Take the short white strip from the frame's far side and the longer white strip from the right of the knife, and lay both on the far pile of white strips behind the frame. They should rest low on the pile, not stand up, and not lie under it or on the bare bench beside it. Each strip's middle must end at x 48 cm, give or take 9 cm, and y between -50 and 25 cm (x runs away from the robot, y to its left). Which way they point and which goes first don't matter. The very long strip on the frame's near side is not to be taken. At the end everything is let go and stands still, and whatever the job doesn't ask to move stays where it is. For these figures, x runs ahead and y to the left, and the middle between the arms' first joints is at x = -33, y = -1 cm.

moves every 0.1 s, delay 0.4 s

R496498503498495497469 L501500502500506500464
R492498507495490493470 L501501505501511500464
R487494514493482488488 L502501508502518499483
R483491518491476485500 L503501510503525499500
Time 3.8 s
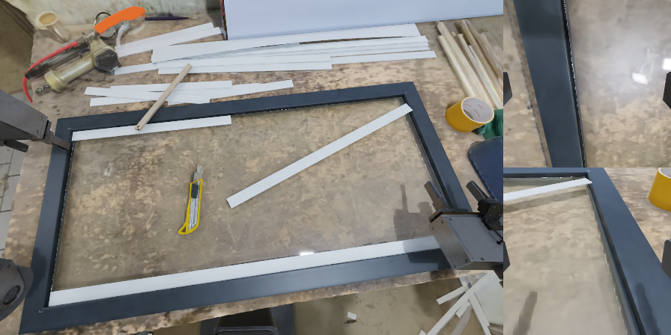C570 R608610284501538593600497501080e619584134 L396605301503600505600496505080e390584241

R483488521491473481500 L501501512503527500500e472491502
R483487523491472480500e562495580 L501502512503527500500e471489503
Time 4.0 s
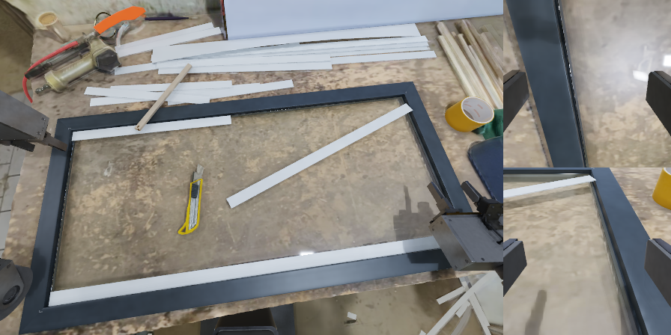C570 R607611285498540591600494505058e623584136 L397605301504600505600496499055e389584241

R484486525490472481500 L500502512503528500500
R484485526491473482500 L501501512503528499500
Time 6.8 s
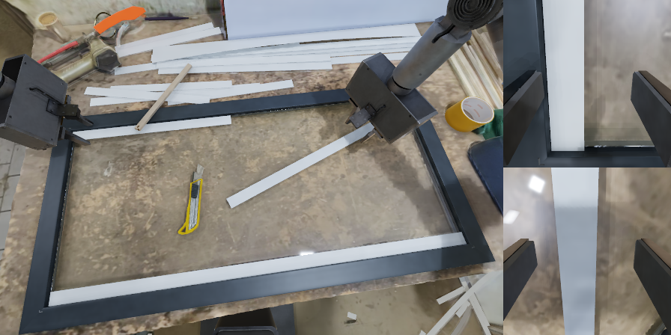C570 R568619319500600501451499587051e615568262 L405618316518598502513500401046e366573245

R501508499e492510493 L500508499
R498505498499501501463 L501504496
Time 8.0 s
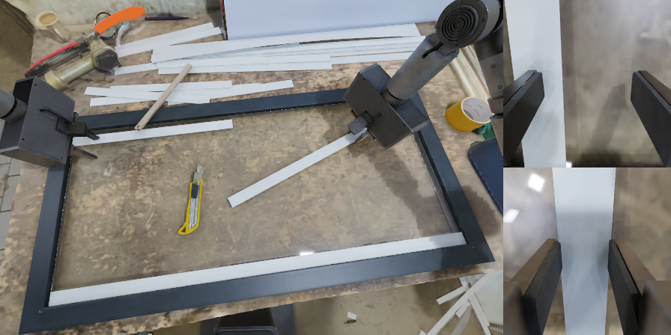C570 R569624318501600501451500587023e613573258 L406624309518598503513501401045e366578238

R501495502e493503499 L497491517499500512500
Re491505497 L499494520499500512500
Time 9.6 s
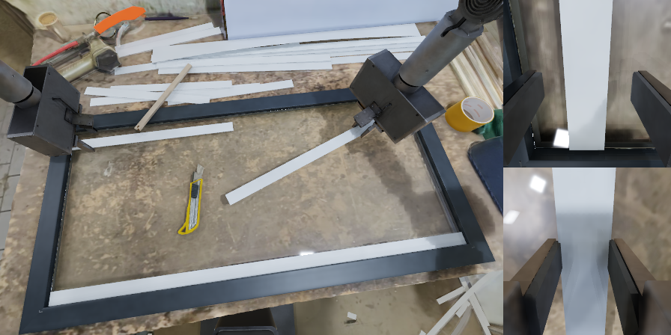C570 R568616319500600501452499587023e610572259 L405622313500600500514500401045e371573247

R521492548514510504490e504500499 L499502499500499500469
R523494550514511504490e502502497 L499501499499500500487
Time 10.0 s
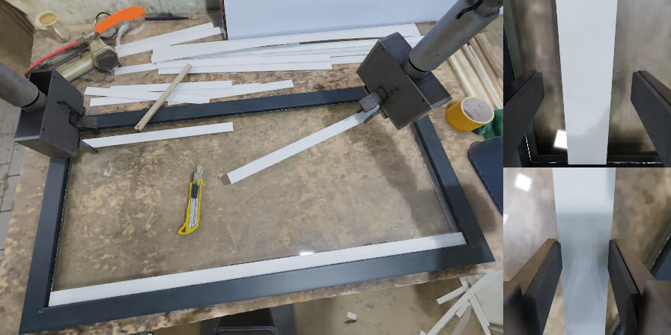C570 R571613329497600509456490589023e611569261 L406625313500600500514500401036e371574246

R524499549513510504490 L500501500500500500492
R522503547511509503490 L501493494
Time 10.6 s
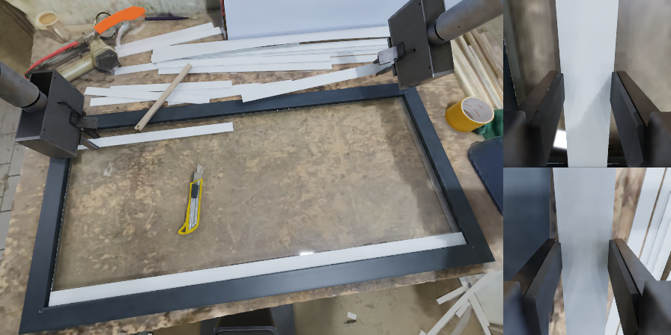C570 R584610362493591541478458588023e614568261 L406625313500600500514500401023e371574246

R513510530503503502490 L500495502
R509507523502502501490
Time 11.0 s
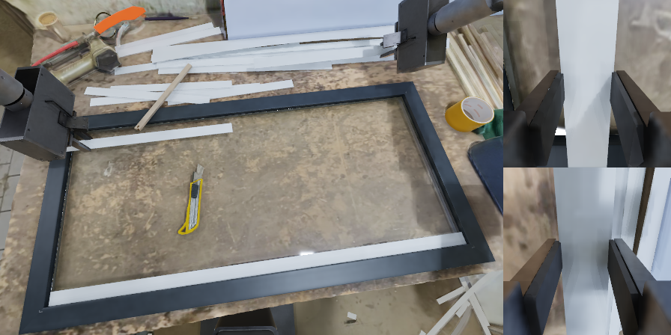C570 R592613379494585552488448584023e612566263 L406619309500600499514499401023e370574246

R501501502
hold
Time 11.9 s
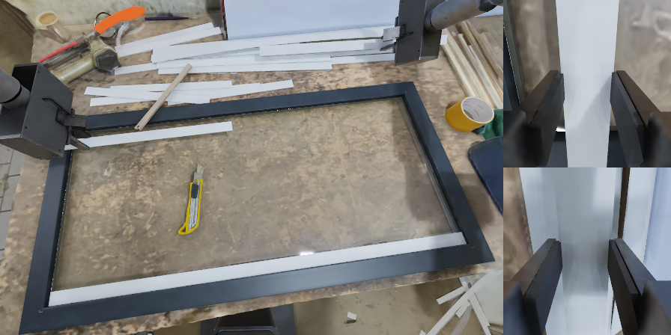C570 R597617390495583556492444583023e610559268 L406617309500600499514499401023e370573247

R499502500499500500513 L547495539514502501490
R500500500500500500505 L550496540514503501490
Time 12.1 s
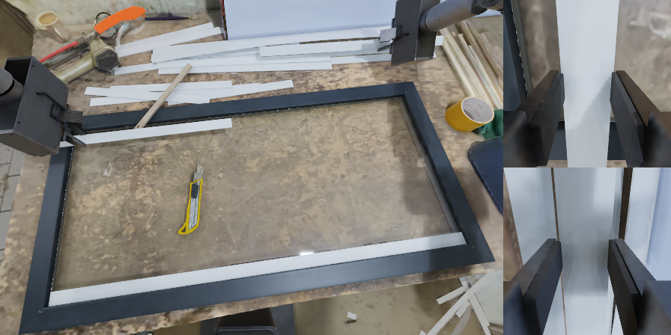C570 R597620392495583556492444582023e608557270 L407613311499600501515501401023e371572249

L551496539514503501490
R500491495 L551495540515502501490
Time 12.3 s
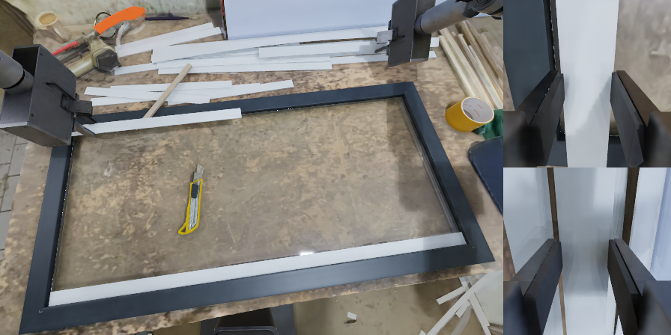C570 R597622393494583556492444582023e607555271 L411612315499600507514507401023e374571251

R501481490 L551496540514502501490
R501470483e505520487 L550498538513503501490
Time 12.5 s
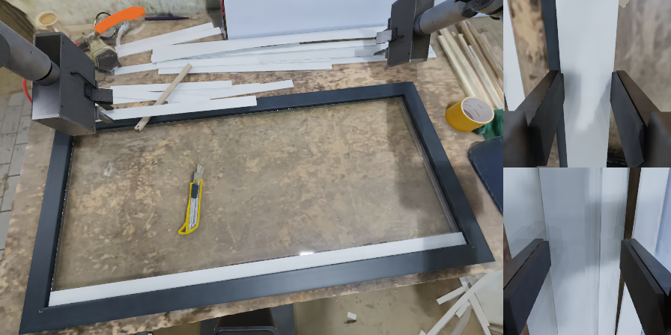C570 R596623394494583555492444583036e606554271 L423611326498598520512520403023e381570254

R504464478e505521485 L549499538512503501490
R503463473 L547503536510502501490
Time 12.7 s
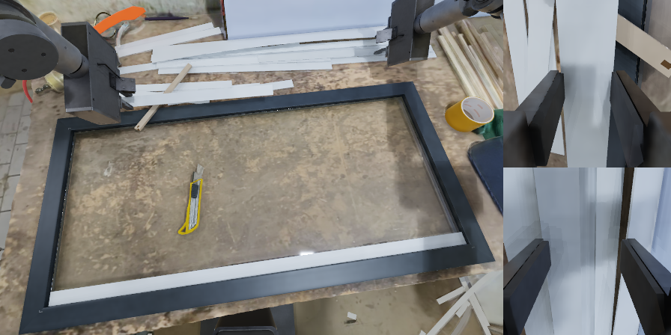C570 R595621394494583556492444582036e607555271 L433610335497595531511531405023e388569257

R504464471 L545505534509501501490
R504473477 L543508532508501501490
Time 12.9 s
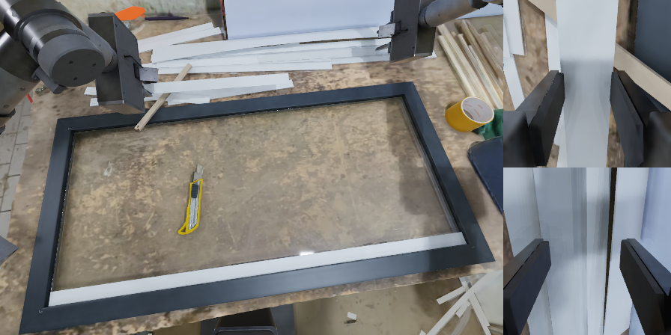C570 R595615391494583556491444582036e608558269 L443609344497591541509541409023e394568259

R503481484 L542510531506501501490
R502492492 L537511528504501501490
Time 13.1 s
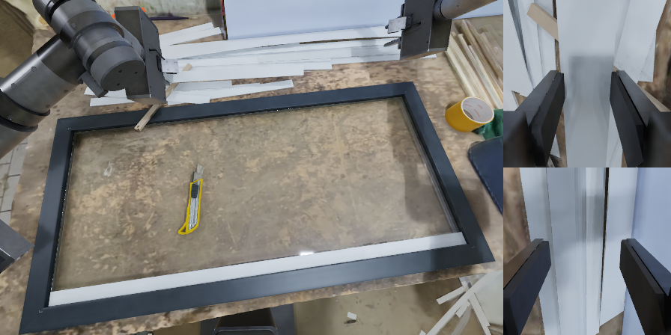C570 R595607386494583556491444582036e609562266 L452610353497587548507549413023e401566261

R501498498 L534509525504501500490
Re493501500 L525506518503501500490
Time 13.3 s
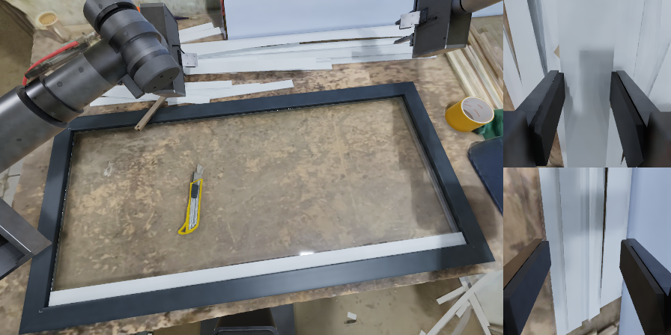C570 R596600380494582556491443582036e611565263 L461611360497584554507554416023e409564263

Re492501501 L518504512
L509502507
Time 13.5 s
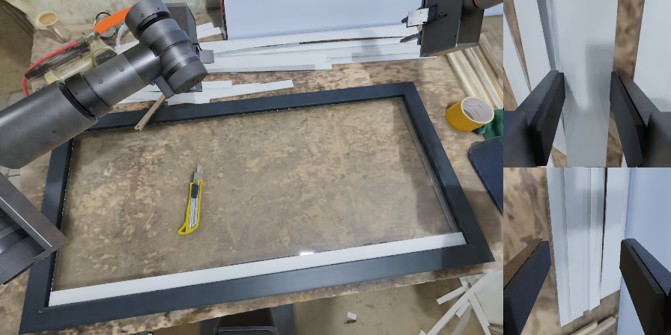C570 R597597378494582556491443582036e613566262 L469614367496582558506558419023e417560265

L504499502
L502499500
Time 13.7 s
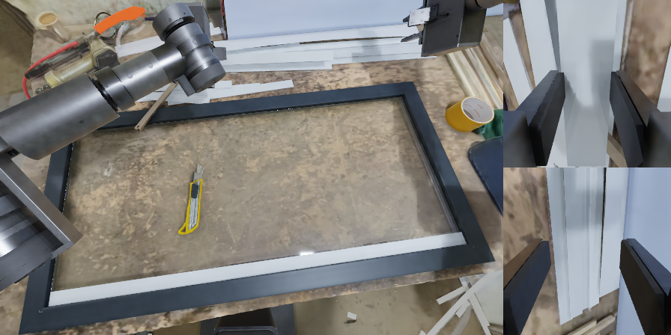C570 R598597377494582557492443582036e612567262 L475616372497580560505560420023e424555266

hold
hold
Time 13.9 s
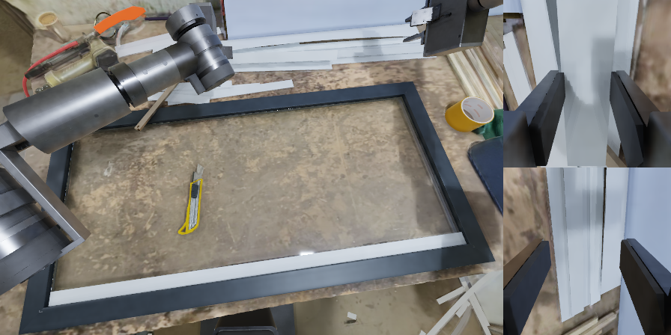C570 R598597377494582557492443582036e612567262 L478617374497580560505560420023e429552266

L500507502
L500514504
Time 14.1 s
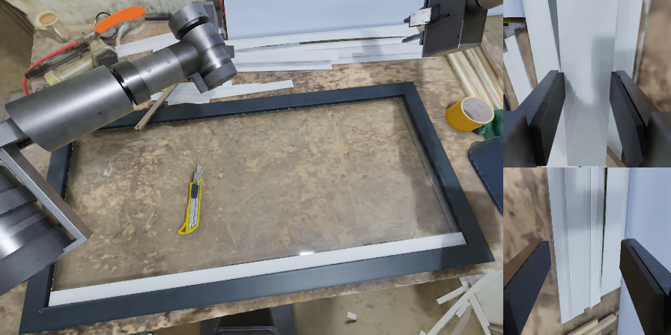C570 R597597377494582556492443582036e611567262 L478617375497580560505560420023e430551266

L500514503
L500512502
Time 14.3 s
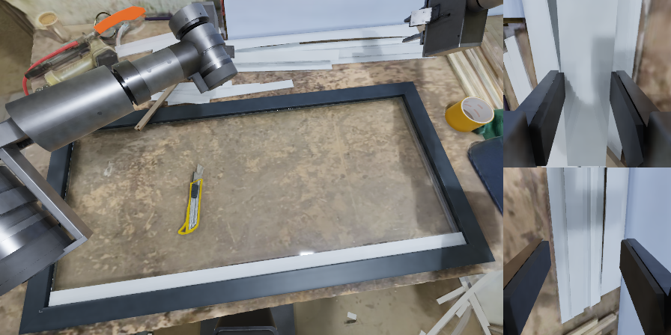C570 R598597377494582557492443582036e611567262 L478617375497580560505560420023e430551266

L500507501501500500514
L500502499501500500520
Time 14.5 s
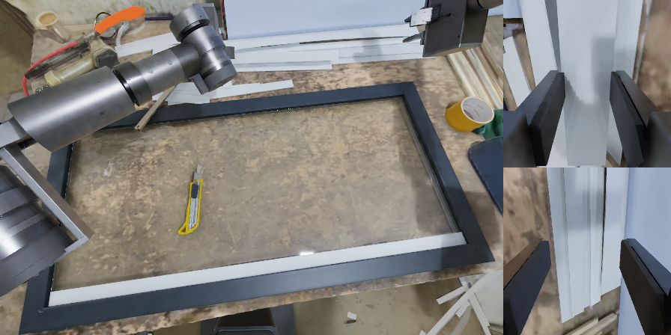C570 R598597377494582557492443582036e611567262 L478619375497580560505561421023e431551266

L500501499500500500507
hold
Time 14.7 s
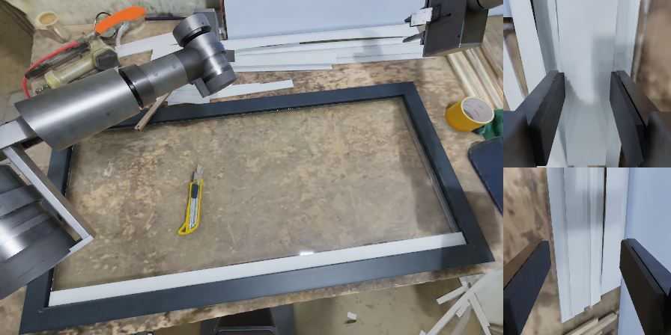C570 R598597377494582557492443582036e611567262 L478622376497580560505560421020e432550266

hold
hold
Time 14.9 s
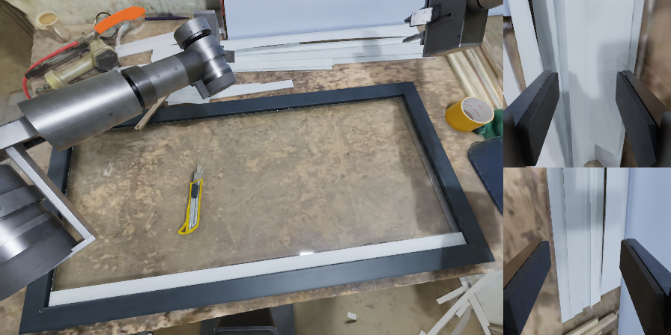C570 R598597377494582557492443582036e611567262 L478622377497579561505561421029e433550266

L500491494
L500481489
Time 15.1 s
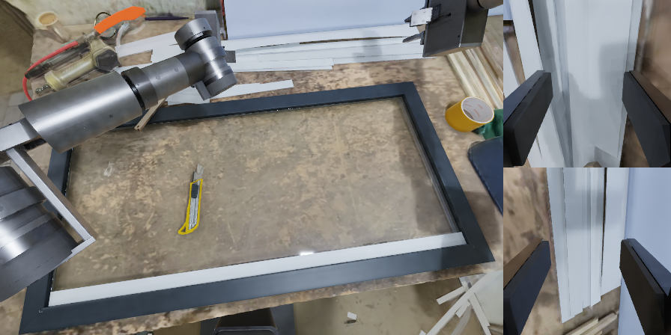C570 R598597377494582557492443582036e611567262 L479622376497579561505561421036e432550266

L500472482
L500466475
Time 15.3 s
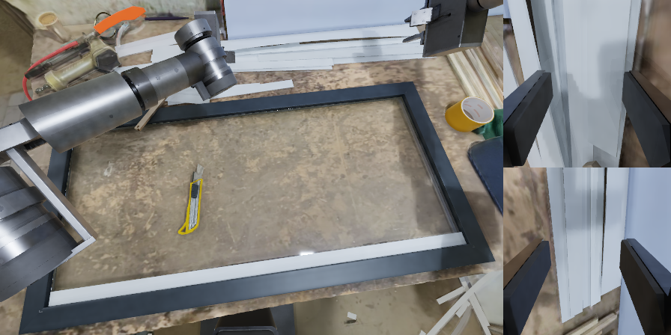C570 R598597377494582557492443582036e611567262 L478622376497579561505561421036e432550266

L501465471
L501466469
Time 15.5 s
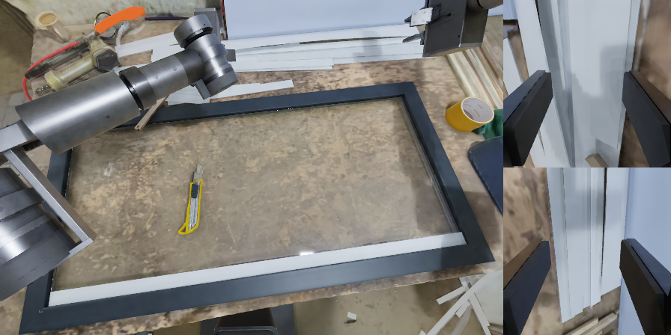C570 R598597377494582557492443582036e611567262 L479619375497579561505561421036e430552266

L502475475
L501484482
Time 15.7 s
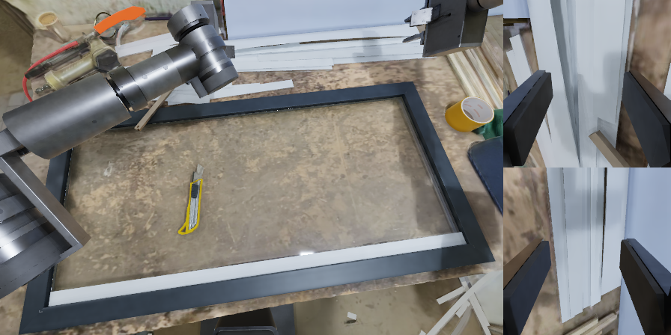C570 R598597377494582557492443582036e611567262 L479614372497579561505561421036e427554265

L500492491
L500498498
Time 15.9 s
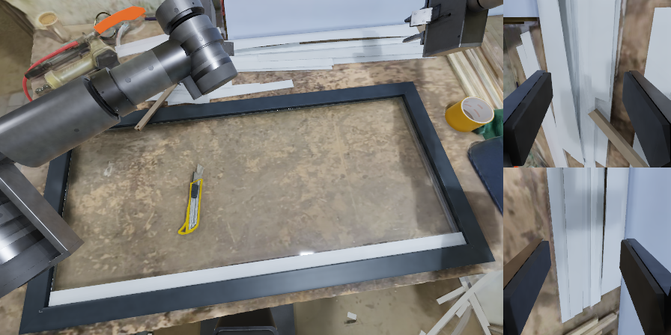C570 R598597377494582557492443582036e611567262 L479605364497579561505561421036e423558264

hold
hold
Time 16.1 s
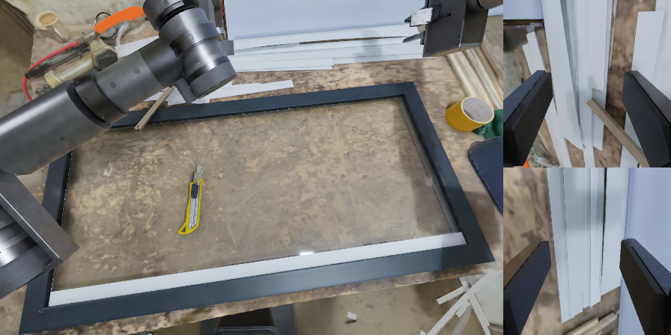C570 R598597377494582557492443582036e611567262 L479600359497579561505561421036e421560264

hold
hold
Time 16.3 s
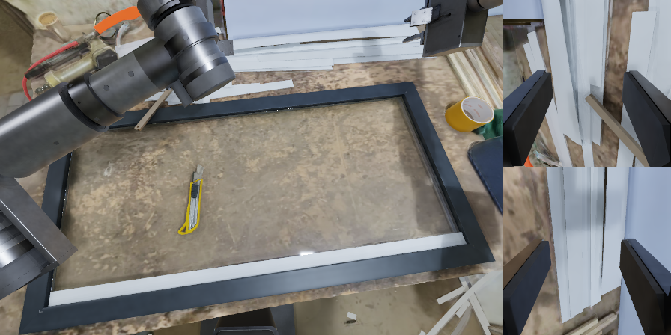C570 R598597377494582557492443582036e611567262 L479598358497579561505561421036e421560264

hold
hold
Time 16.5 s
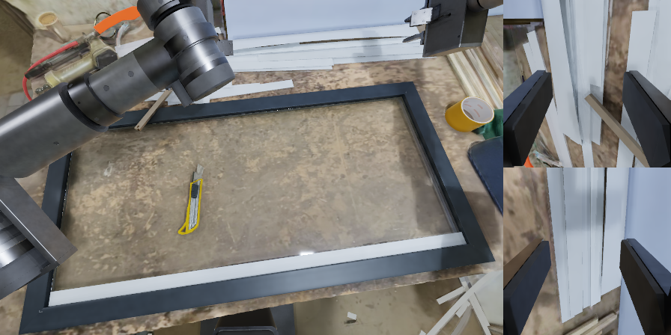C570 R598597377494582557492443582036e611567262 L479598358497579561505561421036e421560264

hold
hold
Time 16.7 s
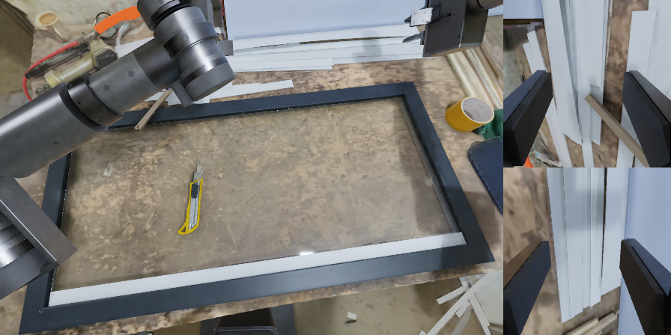C570 R598597377494582557492443582036e611567262 L479598358497579561505561421036e421560264

hold
hold
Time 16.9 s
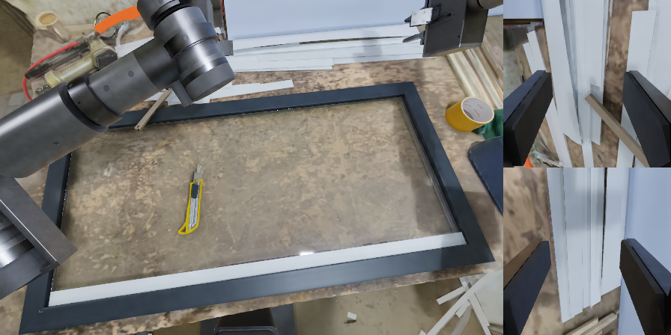C570 R598597377494582557492443582036e611567262 L479598358497579561505561421036e421560264

hold
hold
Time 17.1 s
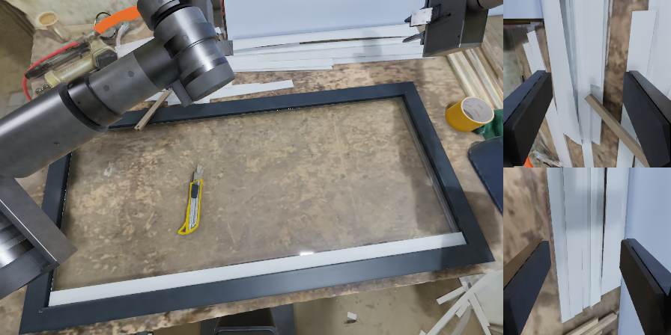C570 R598597377494582557492443582036e611567262 L479598358497579561505561421036e421560264

hold
hold
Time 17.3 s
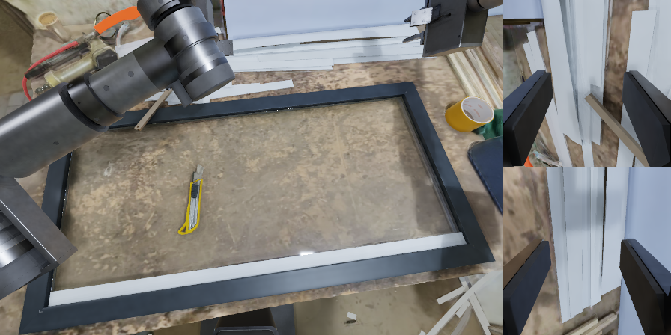C570 R598597377494582557492443582036e611567262 L479598358497579561505561421036e421560264

done
